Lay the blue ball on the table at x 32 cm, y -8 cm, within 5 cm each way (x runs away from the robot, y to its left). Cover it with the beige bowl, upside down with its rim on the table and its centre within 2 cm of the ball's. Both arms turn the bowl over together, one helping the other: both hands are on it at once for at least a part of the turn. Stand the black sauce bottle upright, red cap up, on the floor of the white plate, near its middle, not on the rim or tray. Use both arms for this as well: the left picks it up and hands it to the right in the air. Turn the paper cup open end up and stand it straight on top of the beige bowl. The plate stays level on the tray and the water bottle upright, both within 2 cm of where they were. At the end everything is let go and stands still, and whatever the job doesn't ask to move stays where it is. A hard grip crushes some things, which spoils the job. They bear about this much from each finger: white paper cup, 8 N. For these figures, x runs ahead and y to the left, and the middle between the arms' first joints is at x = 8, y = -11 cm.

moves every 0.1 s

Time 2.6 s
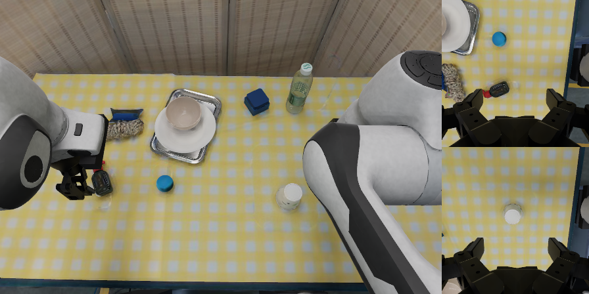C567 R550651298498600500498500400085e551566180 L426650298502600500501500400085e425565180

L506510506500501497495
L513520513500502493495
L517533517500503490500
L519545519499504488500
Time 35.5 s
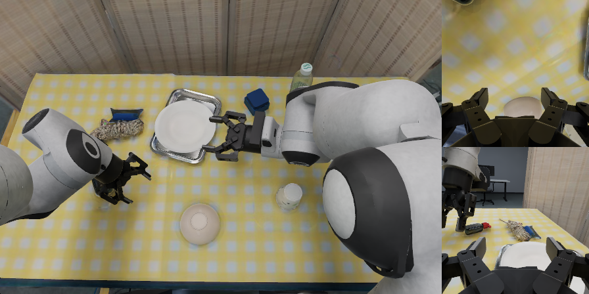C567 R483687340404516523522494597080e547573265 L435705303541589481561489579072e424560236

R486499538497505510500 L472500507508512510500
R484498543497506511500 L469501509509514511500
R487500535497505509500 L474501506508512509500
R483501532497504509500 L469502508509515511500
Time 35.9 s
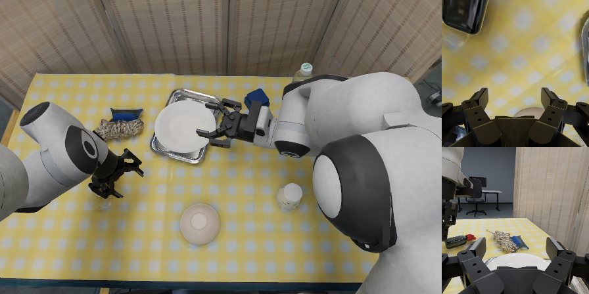C567 R479685351405507529529496596080e546578271 L428705306532593483568490573072e424560236

R480501531497504510500e503522523 L462503510511518513500
R484501523497503508500e504518518 L456505512513521515500
R489503514497501505500 L455505511513522515500
R496504507497500503500 L466506506510518511500
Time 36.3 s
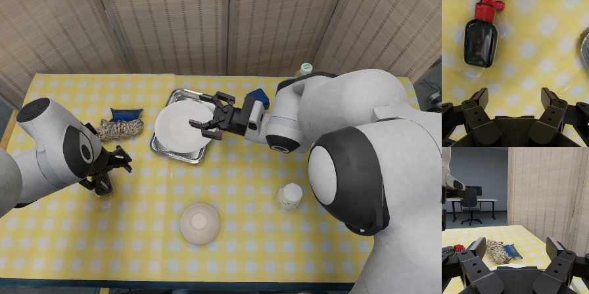C567 R474684357405501532532498595080e547582275 L417705311517598489579493561072e423560236

R500504503 L471507501508517510500
R500503501 L474508497508516510500
R500502499 L476508496508515510500
R499502498 L479507495507514509500
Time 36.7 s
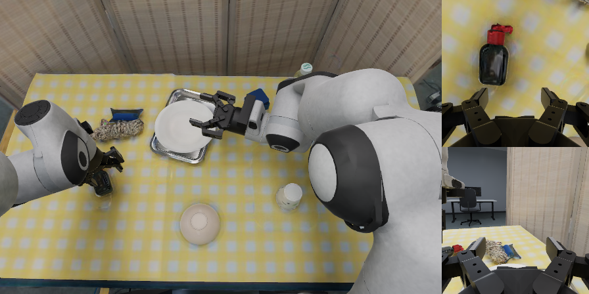C567 R475685358405500532532498595080e547583276 L410706313508599493586497552072e422560237

R499502498 L483506493506512506500
R499502498 L486505492505510505500
R499502498e507501501 L488505491505509504500
R499502498e508501501 L489505490504509504500
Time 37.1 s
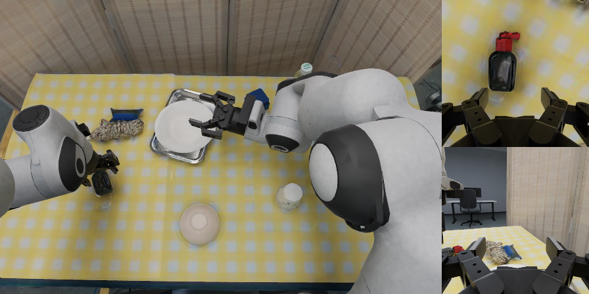C567 R474684358405499532532499595080e548583276 L406707312504600496588499547072e422560237

R500502499 L490505490504508504500
R501504499 L490504491504508503500
R500504498 L493503492504507502500
R499504498 L496503493503507502500
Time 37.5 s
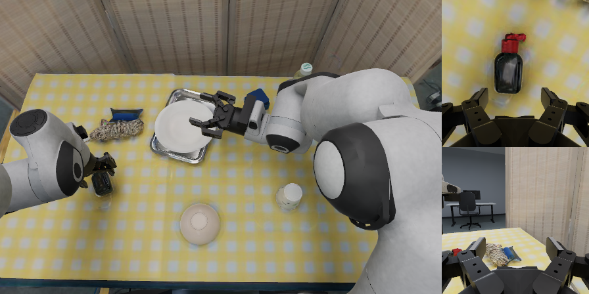C567 R475684358406498533533500594080e549583277 L404707312502600497589500546072e421560237

R499504497499499497500 L498502494503506502500
R499504498499499497500 L499502495503506502500
R500504498499499497500 L499502495503506502500
R500504498499499497500 L499502495503506502500
R500504498499499497500 L499502494503506502500
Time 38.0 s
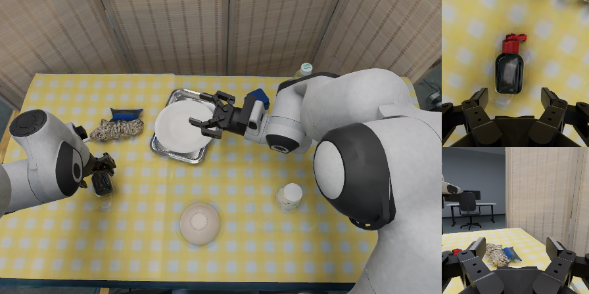C567 R474684358406498533533500594080e549583277 L403708312502600497589500545072e421560237

R500504498499499497500 L500502494503506502500
R500504498499499497500 L500502494503505501500
R500504498 L500502494503505501500
R500502498 L500502495503505501500
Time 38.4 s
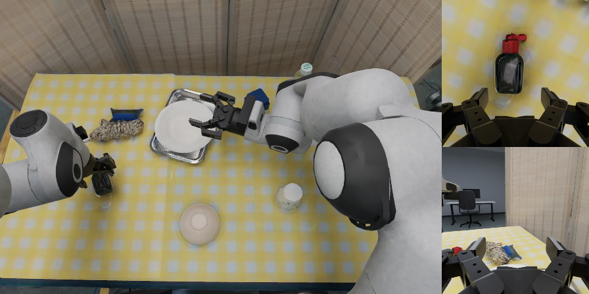C567 R474685358406499533533500594080e549583277 L403708311502600497589500545072e421560237

R500501498 L500502495503505501500
R500500498 L500502495503505501500
R500500498 L500502495503505501500
R500500498 L500502495503505501500
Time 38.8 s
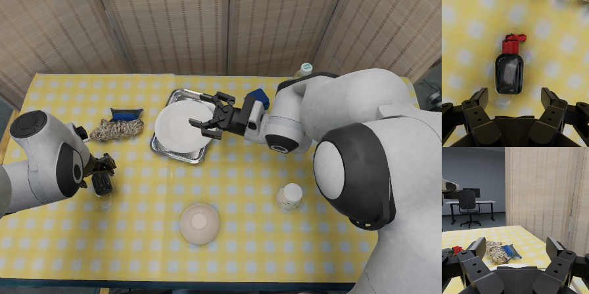C567 R474685358406500533533500594080e549583277 L403708311501600498590500544072e421560237

R500500498 L500501494502504501500
L500500495501503501500
L500498497
L500497500
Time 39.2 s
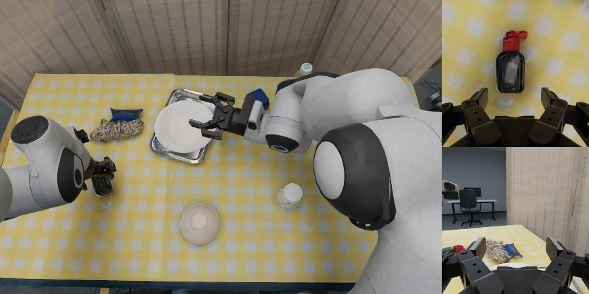C567 R474685358405501532532500595080e549583277 L403709310501600498591500542072e421560237

L500496500
L500496500
L500496500
L501496500
L501496500
L501497500
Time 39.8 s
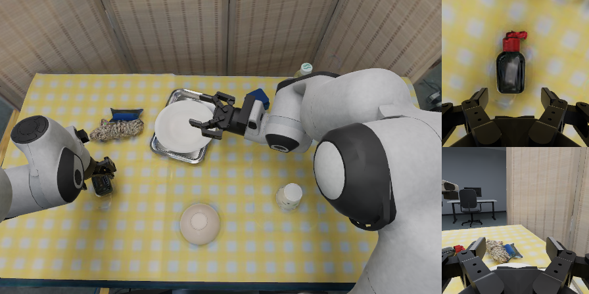C567 R474685358405501532532500595080e549583277 L403709310501600499591500541072e421560237

L501497500
L501497500
L501497500
L500502497
L498508493501501500500
L498519492
L498526492500502500500
L498527494
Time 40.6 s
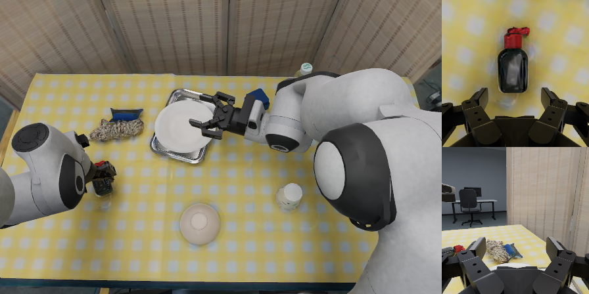C567 R474685358405501532532500595080e549583276 L402712308500600500592500540072e421561238

L499528497
L500526500
L501524502
L501522503
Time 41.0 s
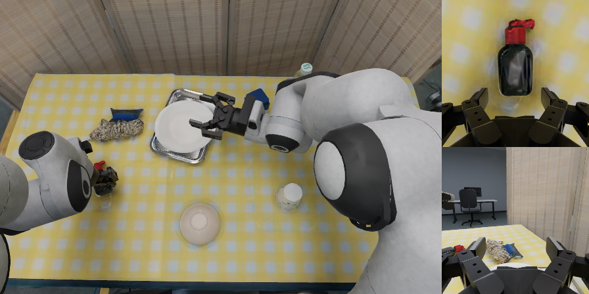C567 R474685358405501532532501595080e549583276 L402718307500600500592500539072e421563244

L500519504
L500517505
L499516506
L500516507
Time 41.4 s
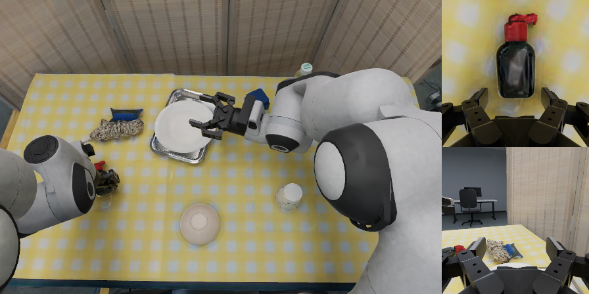C567 R474685358405501532532500595080e549583276 L402721306500600500592500539072e421564248

L500515507
L500512507
L500510507
L500508507
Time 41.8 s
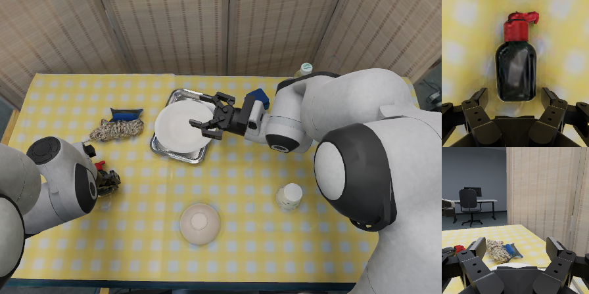C567 R474685358405501532532500595080e549583276 L402723306500600500592501539072e421565250

L500507507
L500506506
L500506506
L500506505
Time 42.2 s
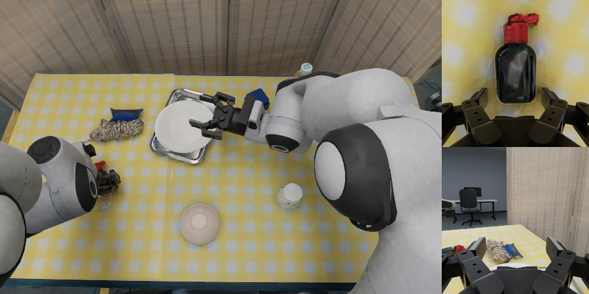C567 R474685358405501532532500595080e549583276 L402723307500600500592500539072e421565251

L500505504
L501505504
L500504504
L500503503
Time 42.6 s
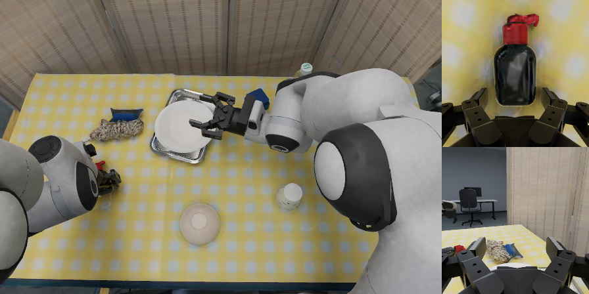C567 R474685358405501532532500595080e549583276 L402724307500600499592500539072e421566252

L500502503
L500502502
L500502502
L501502502
L501502502
L501502502
L501502502
L500502502
L500502502
L500501501
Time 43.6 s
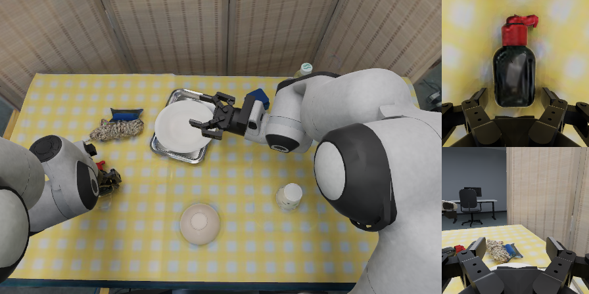C567 R474685358405501532532500595080e549583276 L402724307500600499592500539072e421566252

hold
hold
hold
L500500501500500500460
L500500501500500500460
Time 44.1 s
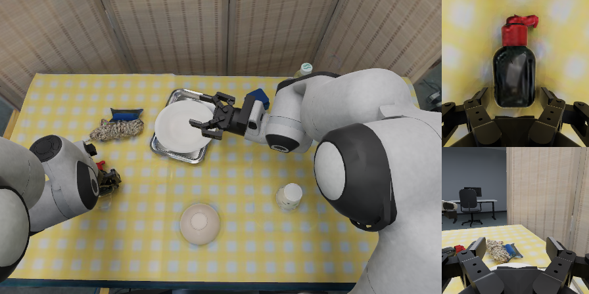C567 R474685358405501532532500595080e549583276 L402724307500600499592500539068e421566252

L500501501500500500460
L500501500500500500460
L500501500500500500460
L500501500500500500460
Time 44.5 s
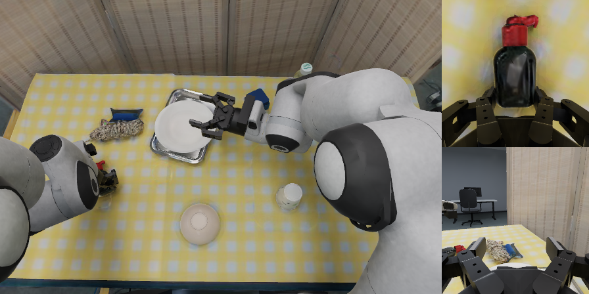C567 R474685358405501532532500595080e549583276 L402724308500600499592500539047e421566252

L500501500500500500460
L500501500500500500460
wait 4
L501488504
L503476509
L507467514500506496490
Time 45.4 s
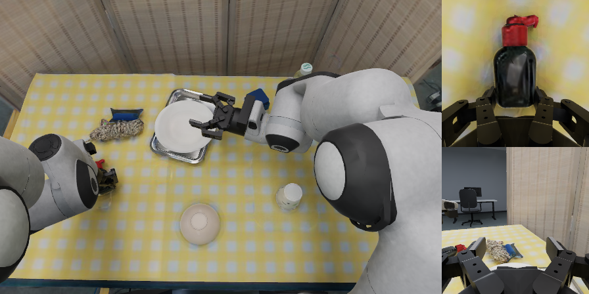C567 R474685358405501532532500595080e549583276 L402723309500600500592500538047e421566252

L512460517499512493490
L516459518499518489490
L517461518499521486490
L517466517499523485490
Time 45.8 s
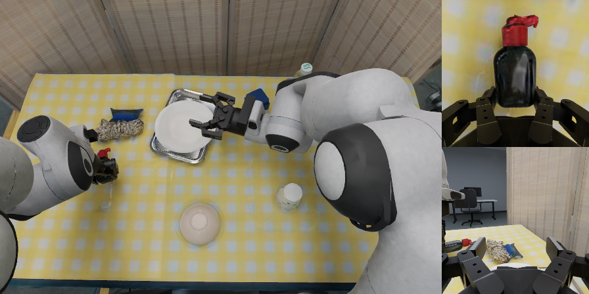C567 R474685358405501532532500595080e549583276 L406715315509600499597492523047e421564247

L517470516499524485490
L518473517499525485490
L519475517498525484490
L520477519499525484490
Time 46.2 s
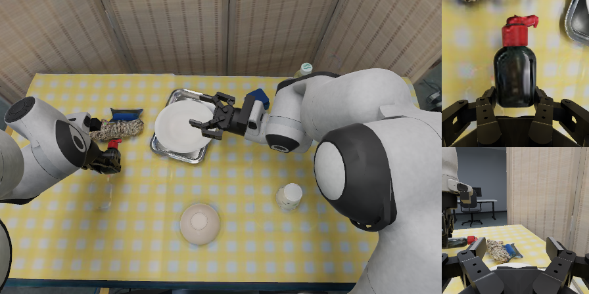C567 R474685358405501532532500595080e549583276 L411709321522598494598478498047e421563246

L519479520500525484490
L519482521502524484490
L519484521503524483490
L519485521504523483490
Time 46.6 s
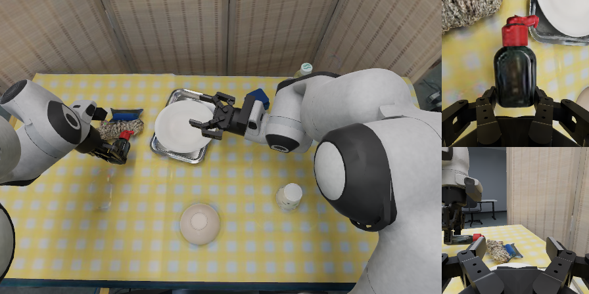C567 R474685358405501532532500595080e549583276 L416705327534594491590465474047e420565249

L519485522504523483490
L519485522505523482490
L520485522505523482490
L520485522505523482490
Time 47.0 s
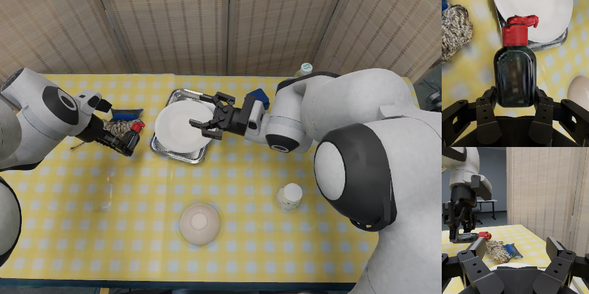C567 R474685358405501532532500595080e549583276 L422703334546588487575454453047e418568255

L520486522505524482490
L520486522506523482490
L520486522508521482490
L520486522509520481490
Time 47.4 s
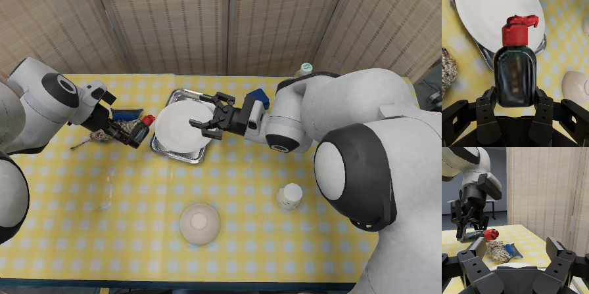C567 R474685358405501532532500595080e549583276 L429701340556581483555448434047e415572262

L520486521510520481490
L519486521511520480490
L519486521511519480490
L519486520511519480490
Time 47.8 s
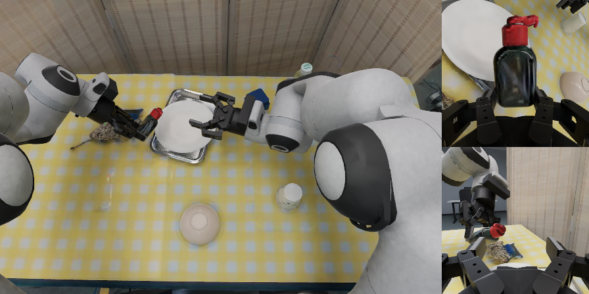C567 R474685358405501532532500595080e549583276 L435700347567572481532449420047e412578268

L520486519511519480490
L520486519511519480490
L520486519512519480490
L520487519513517480490
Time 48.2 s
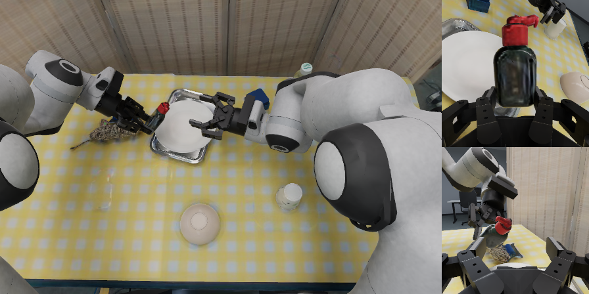C567 R474685358405501532532500595080e549583276 L442699352576561478508457410047e409585274

L519488518514516480490
L519488517515515480490
L519488515515514479490
L519488514515514479490
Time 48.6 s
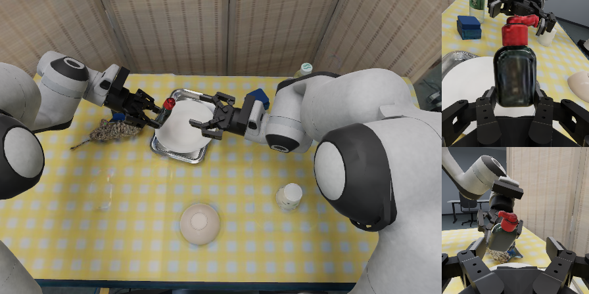C567 R474685358405501532532500595080e549583276 L449699358583550477490473404047e405592279

L519488513515514479490
L519489512516514479490
L517489510515514480490
L512489506511511485490
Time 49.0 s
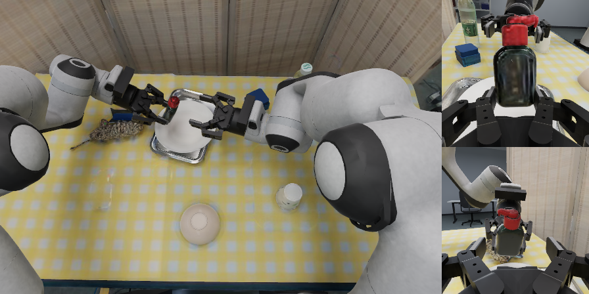C567 R474685358405501532532500595080e549583276 L455699362589538475476493403047e403601283

L510490503506509490490
L508490500502506494490
L508489498500505496490
L509488497500505497490
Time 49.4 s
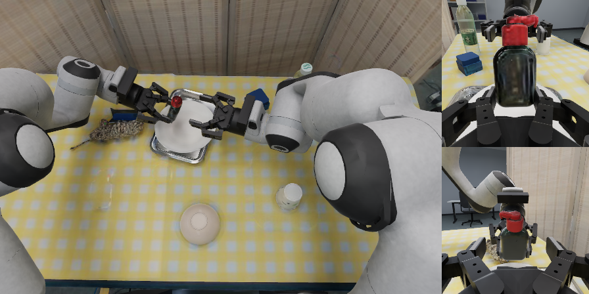C567 R474685358405501532532500595080e549583276 L458700364590534474472499404047e402605285

L509489496500505497490
L509489496499505498490
L508490496499504498490
L506491495499504499490
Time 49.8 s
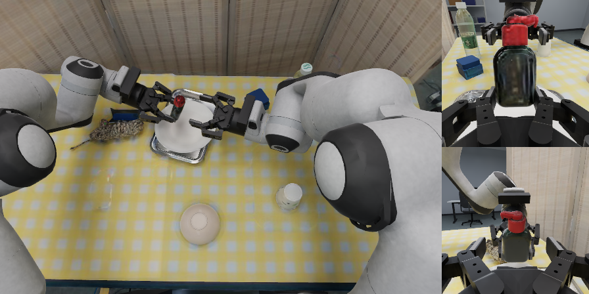C567 R474685358405501532532500595080e549583276 L460699364591532473472501404047e402606286

L503491495499504500490
L502491495498504500490
L501490495498504500490
L501490495498504500490
L502490494498504500490
L502490494498504500490
L502490494498504500490
L502490494498504500490
L502490494498504500490
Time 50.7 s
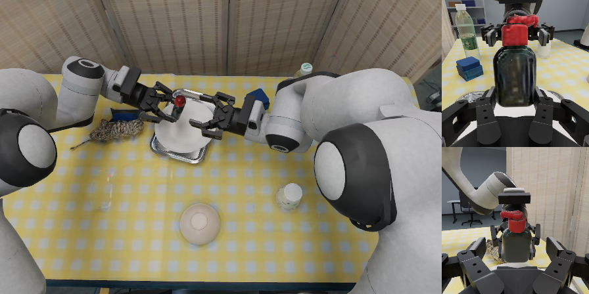C567 R474685358405501532532500595080e549583276 L461699364591531473471501404047e402606286

L501492495498503501490
L499494496498503501490
L498497496498502502490
L497498496498501502490
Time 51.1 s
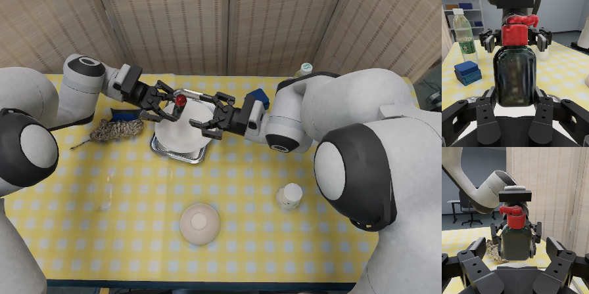C567 R474685358405501532532500595080e549583276 L462697364591530471469502405047e403606286

L496499496498501502490
L496500496498501502490
L497499496498501502490
L497499497498501502490
L497499497498501502490
L497499497498501502490
L497500497498501502490
L497500497498501502490
L497500497498500502490
L498500497
L498500497
L498500497
L498499497
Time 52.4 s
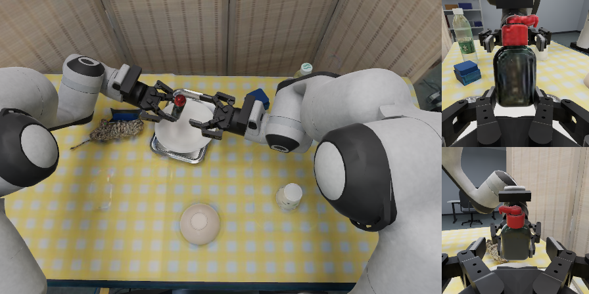C567 R474685358405501532532500595080e549583276 L461697363591530471469501405047e403606286

L498499497
L499499497
L499499497
L499499497
L499499497
R492500503 L499499497
R484499506 L499499497
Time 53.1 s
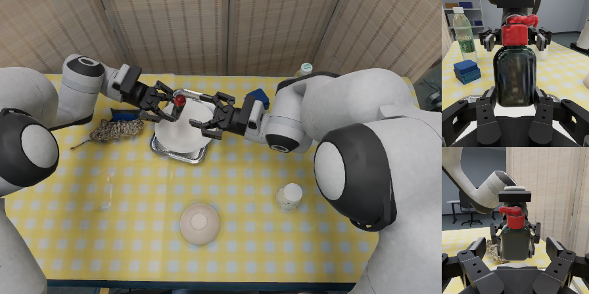C567 R474685358405500532532500595080e549583276 L461697363591530471469500405047e403606286

R476500508 L499499497
R472501509 L499498497
R473503510 L499499497
R477505510 L500499497
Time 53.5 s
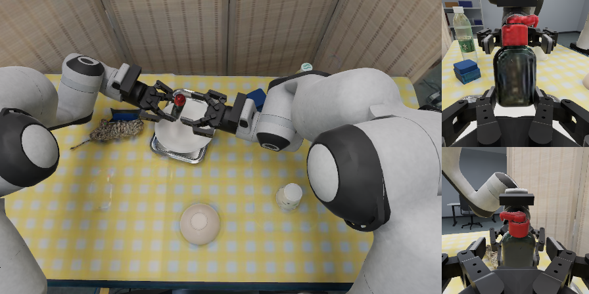C567 R467684359405499532532501595080e547584277 L461697363590531471469500405047e403606286

R483505510e499508507 L500500497
R486506510e502507507 L500501497
R488505510 L500501497
R490504510 L500501497
